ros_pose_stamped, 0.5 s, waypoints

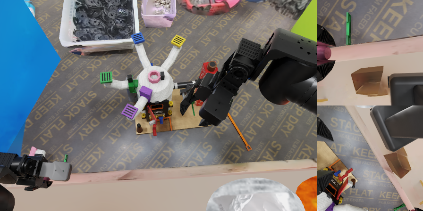R 403 -97 252, -15 31 -94, 48 85 21, 51. L 266 366 51, 2 2 -100, -100 8 -2, 25. Camera 146 3 873, 42 0 -91, 0 -100 0
right_pose: {position: {x: 0.4027, y: -0.0968, z: 0.2519}, orientation: {x: -0.237, y: -0.956, z: -0.136, w: 0.111}}
right_gripper: {position: 0.0507}
left_pose: {position: {x: 0.2665, y: 0.3659, z: 0.0512}, orientation: {x: -0.677, y: 0.736, z: 0.003, w: 0.015}}
left_gripper: {position: 0.0253}

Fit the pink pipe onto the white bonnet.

right_pose: {position: {x: 0.4027, y: -0.0968, z: 0.2499}, orientation: {x: -0.236, y: -0.956, z: -0.133, w: 0.111}}
right_gripper: {position: 0.0513}
left_pose: {position: {x: 0.2715, y: 0.3509, z: 0.0762}, orientation: {x: -0.531, y: 0.844, z: 0.007, w: 0.072}}
left_gripper: {position: 0.0000}
